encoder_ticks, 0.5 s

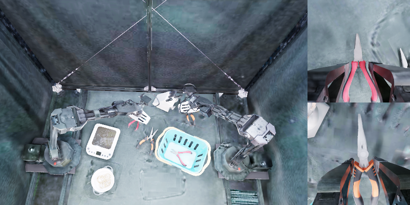R joints -46 1 31 -6 44 36, 274 -227 68, 20 9 -98, 21 -98 -4, 31. L joints 25 23 3 6 58 -37, 212 62 58, 13 -5 -99, -51 -86 -3, 32. Camera -241 -26 1255, 43 0 -90, 3 -100 1
1519,2065,2404,1983,2554,2455,31,2336,2313,2083,2120,2707,1624,32

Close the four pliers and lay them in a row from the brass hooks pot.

1518,2060,2397,1983,2552,2452,0,2338,2302,2072,2117,2712,1626,0
